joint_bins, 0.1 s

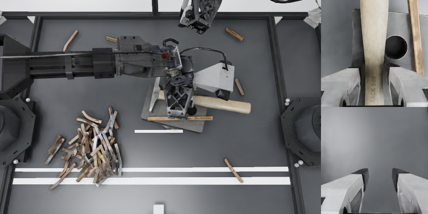R joints -44 14 6 21 48 -46, 291 -67 160, 7 50 -86, 99 -14 0, 27. L joints 9 32 -19 -3 65 18, 74 -75 110, -2 -21 -98, -99 15 -1, 23. Camera -131 -13 704, 29 1 -96, 0 -100 -1

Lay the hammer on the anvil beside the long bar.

128 128 128 128 128 128 125 128 128 128 128 128 128 0
